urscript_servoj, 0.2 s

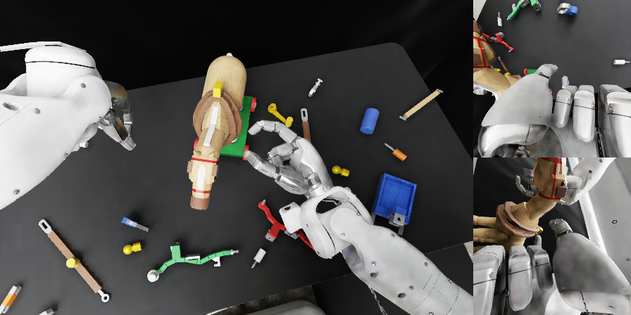R joints 18 -28 51 96 -63 -24 13, 461 -33 217, 39 90 19, -91 35 22, 38, tips -43 -77 196, -39 -123 196, -18 -80 94, 2 -81 88, 23 -81 82. L joints 114 -30 -36 72 -52 34 -27, 534 190 187, -35 6 -94, 93 18 -34, 24, tips -39 84 193, -39 116 195, -17 77 97, 3 78 91, 24 78 85. Camera 265 36 727, 33 -7 -94, -21 -98 0
servoj([0.3110, -0.4898, 0.8896, 1.6722, -1.1080, -0.4123, 0.2305]) # right
rq_move(151) # right
set_thumb([-0.043, -0.077, 0.196]) # right
set_index([-0.039, -0.123, 0.196]) # right
set_middle([-0.018, -0.080, 0.094]) # right
set_ring([0.002, -0.081, 0.088]) # right
set_little([0.023, -0.081, 0.082]) # right
servoj([1.9872, -0.5235, -0.6270, 1.2538, -0.9099, 0.5854, -0.4762]) # left
rq_move(192) # left
set_thumb([-0.039, 0.084, 0.193]) # left
set_index([-0.039, 0.116, 0.195]) # left
set_middle([-0.017, 0.077, 0.097]) # left
set_ring([0.003, 0.078, 0.091]) # left
set_little([0.024, 0.078, 0.085]) # left

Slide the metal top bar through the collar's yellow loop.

rq_move(145) # right
set_thumb([-0.043, -0.077, 0.195]) # right
servoj([1.9825, -0.6222, -0.6782, 1.3374, -0.9146, 0.5358, -0.5583]) # left
rq_move(195) # left
